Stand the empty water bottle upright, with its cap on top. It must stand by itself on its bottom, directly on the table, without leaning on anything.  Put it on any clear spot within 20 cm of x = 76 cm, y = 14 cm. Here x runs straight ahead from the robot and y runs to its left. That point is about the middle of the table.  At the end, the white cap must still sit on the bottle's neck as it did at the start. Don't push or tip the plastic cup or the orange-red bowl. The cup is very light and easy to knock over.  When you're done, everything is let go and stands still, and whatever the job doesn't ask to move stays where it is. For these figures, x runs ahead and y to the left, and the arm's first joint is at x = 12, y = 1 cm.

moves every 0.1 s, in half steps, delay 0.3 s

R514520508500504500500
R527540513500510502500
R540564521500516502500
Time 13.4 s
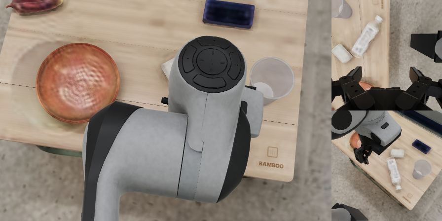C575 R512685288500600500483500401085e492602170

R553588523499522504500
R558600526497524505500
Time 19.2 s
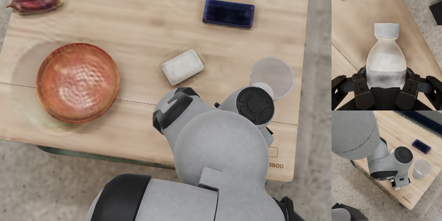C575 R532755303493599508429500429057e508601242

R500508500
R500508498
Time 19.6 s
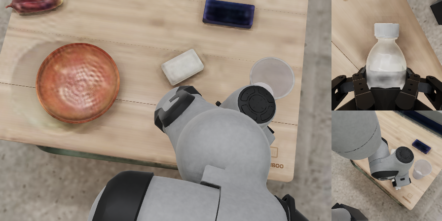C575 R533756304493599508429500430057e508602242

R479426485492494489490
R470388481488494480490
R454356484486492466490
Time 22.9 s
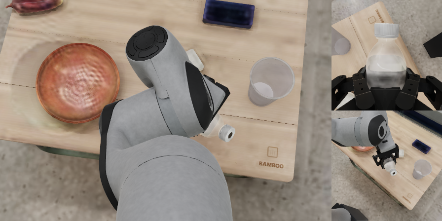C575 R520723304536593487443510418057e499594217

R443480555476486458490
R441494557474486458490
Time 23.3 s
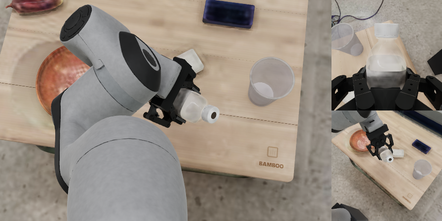C575 R511711310560578483455515412057e494595224

R445512555474488458490
R446518552474488458490
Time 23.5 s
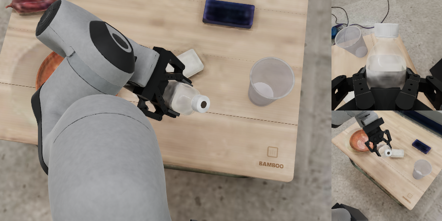C575 R508710313569569481461515409057e492597231

R450522550474488458490
R453528543474488458490
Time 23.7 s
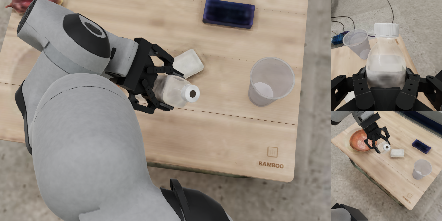C575 R505710316576562481465514408057e490600238

R456534538474488456490
R463540531474488456490
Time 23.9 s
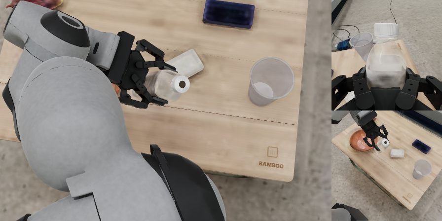C575 R501711320585549480471512405057e485605248

R468544526474488458490
R477536518481494471490
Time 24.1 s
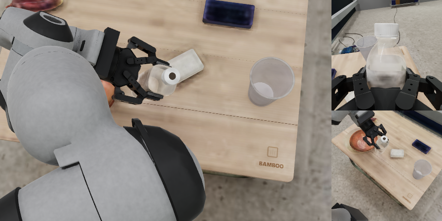C575 R499713323591537481476510403057e481611255

R484532511484498480490
R489524508490500488490
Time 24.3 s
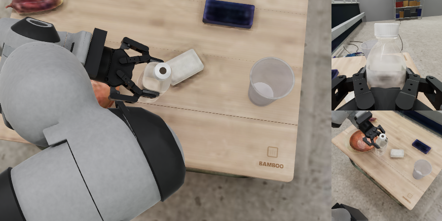C575 R497716325595525484481507402057e477617261

R493518505493500493490
R492514503493500495490
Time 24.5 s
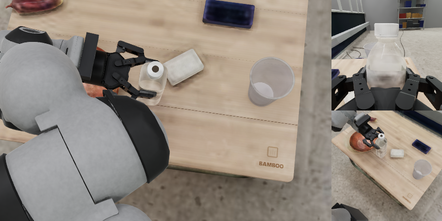C575 R496719325597519485484505401057e474622264

R492514499493500495490
R492514499493500495490
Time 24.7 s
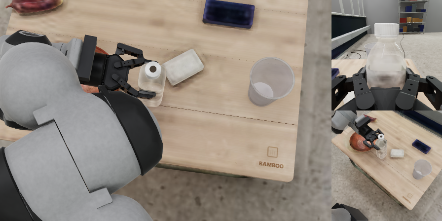C575 R496721326598516485484503401057e472625266

R491516497493500493490
R492518499493502493490
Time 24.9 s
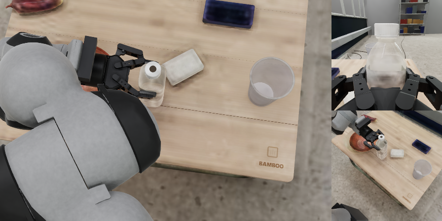C575 R496723327598514486485503401057e472626267

R492512499493502495490
R492508499496502499490
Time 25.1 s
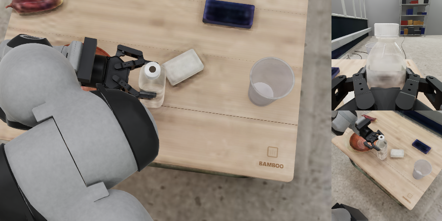C575 R496724327598513486486502401057e471627268

R492506499
R494508499
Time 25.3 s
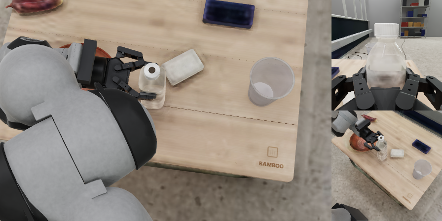C575 R496725326598511487486502401057e471629268

R494508499
R494508499
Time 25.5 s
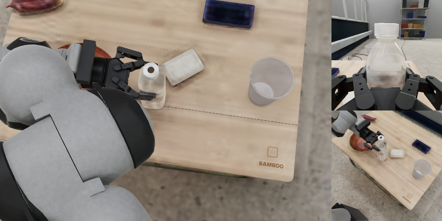C575 R496725326599510486486502401057e470629269

R494508499
R494508499
R493508497
R493508497
R493506497
R495506495
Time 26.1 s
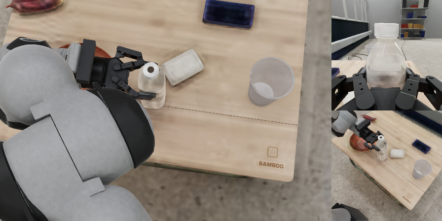C575 R495725327599510486486502401057e470630269

R495506495
R495506495
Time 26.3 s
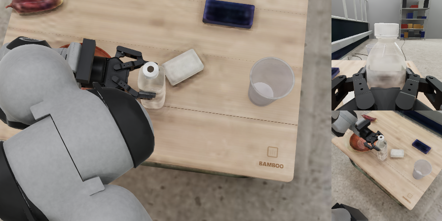C575 R495725327599510486486501401057e470630269

R497506494
R497506494
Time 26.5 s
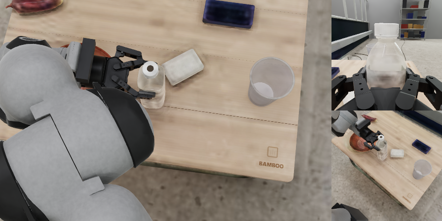C575 R495725327599510486486501401057e470630269

R497506494
R497504494498502502528
R497502494498502500528
R497500494498502500528
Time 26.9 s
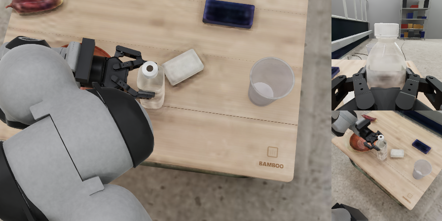C575 R495725327599510486486501401057e470630269

R499496496500500500523
R488486502500500498512
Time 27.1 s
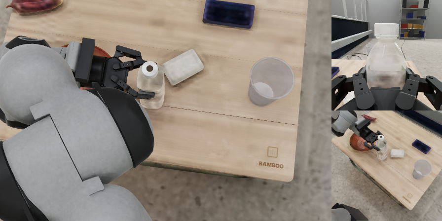C575 R495725327598511486485500401062e470630269

R475478507
R449468511
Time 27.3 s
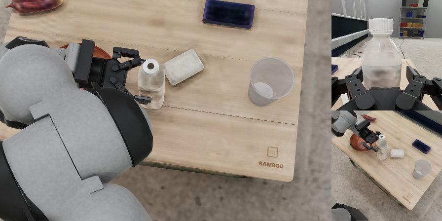C575 R494727326598511485485499401079e469631269

R427462513
R441462511
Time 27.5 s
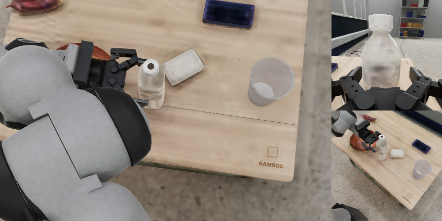C575 R492728326598512486486499401085e468631270

R433448512
R428432515501502494500
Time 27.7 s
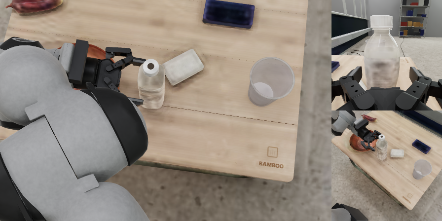C575 R488727327598513486486499401085e467632269

R437402513501504494500
R448378513
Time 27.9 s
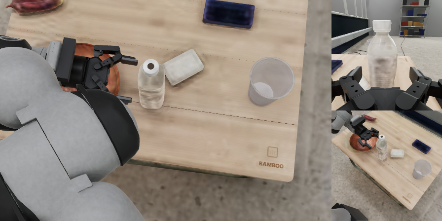C575 R482726328598512487486499401085e464634269

R473398507
R494424503
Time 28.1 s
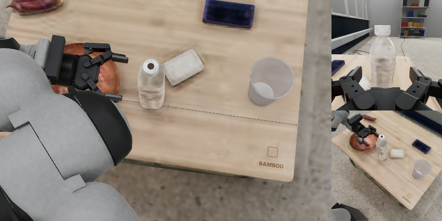C575 R477723328598512486486499401085e462634268

R510448498
R515460495
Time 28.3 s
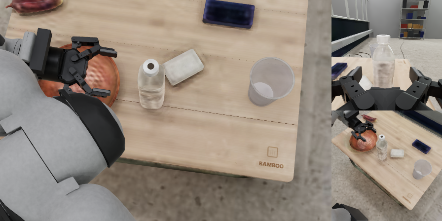C575 R471715330598511486486500401085e460634267

R517464495
R517464495
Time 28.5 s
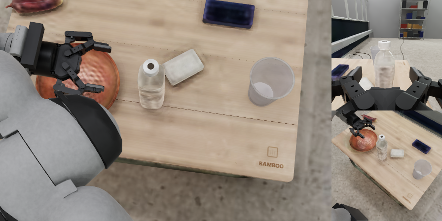C575 R470713330598511486486500401085e460634267

R516468497
R514474499
